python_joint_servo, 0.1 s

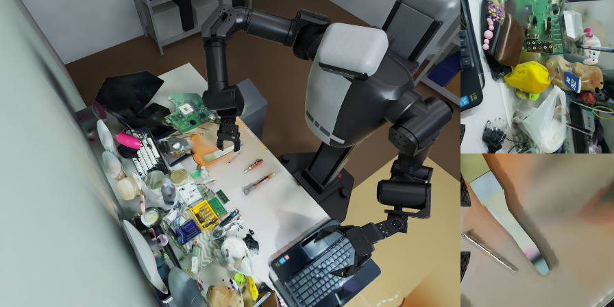R joints -109 -46 132 -111 66 -55 22, 343 -239 66, 0 0 -100, -74 68 0, 48. L joints 19 10 29 -153 -13 73 -55, 380 337 194, 78 -22 -58, -27 -96 0, 92. Camera 701 301 1085, -30 -43 -85, -82 57 0
right.servo_j([-1.900, -0.797, 2.299, -1.931, 1.157, -0.953, 0.387])
right.gripper.move(0.048)
left.servo_j([0.336, 0.178, 0.500, -2.672, -0.227, 1.282, -0.955])
left.gripper.move(0.092)

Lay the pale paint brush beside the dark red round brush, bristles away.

right.servo_j([-1.883, -0.835, 2.291, -1.872, 1.018, -0.920, 0.484])
